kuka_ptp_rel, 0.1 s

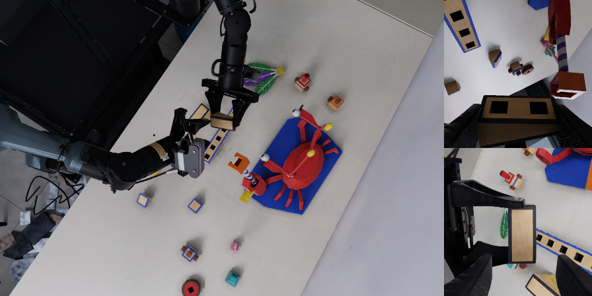R joints 19 88 -56 67 48 -40, 310 -56 232, 26 77 -58, 38 -63 -67, 51. L joints -28 89 -57 -71 32 -52, 327 16 195, 35 -72 -60, 88 4 47, 63. Camera 453 -195 964, -12 18 -98, 84 55 0

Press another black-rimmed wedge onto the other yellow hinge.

R: PTP_REL {A1 0.30, A2 0.22, A3 0.03, A4 0.25, A5 -0.30, A6 -0.17}
R: GRIP(51.4)
L: PTP_REL {A1 0.12, A2 0.08, A3 -0.09, A4 0.04, A5 0.35, A6 0.17}
L: GRIP(22.5)
